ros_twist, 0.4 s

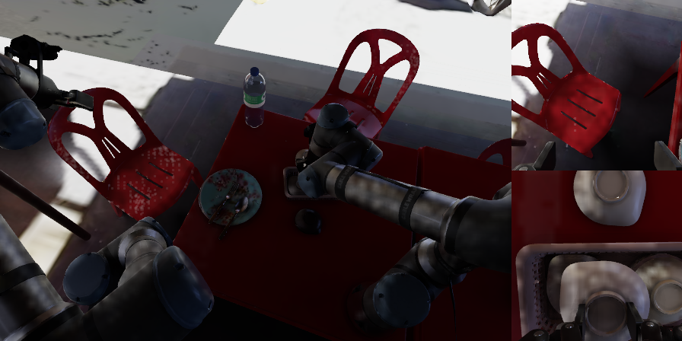R 405 -207 92, 0 1 -100, 8 -100 -1, 40. L 368 450 423, 48 1 -88, 2 -100 0, 87. Camera -124 -36 974, 52 3 -85, 6 -100 1

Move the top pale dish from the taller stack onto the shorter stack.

right_twist: {linear: {x: -0.003, y: 0.040, z: -0.021}, angular: {x: 0.00, y: 0.00, z: 0.00}}
right_gripper: {position: 0.028}
left_twist: {linear: {x: 0.000, y: 0.000, z: 0.000}, angular: {x: 0.00, y: 0.00, z: 0.00}}
left_gripper: {position: 0.087}
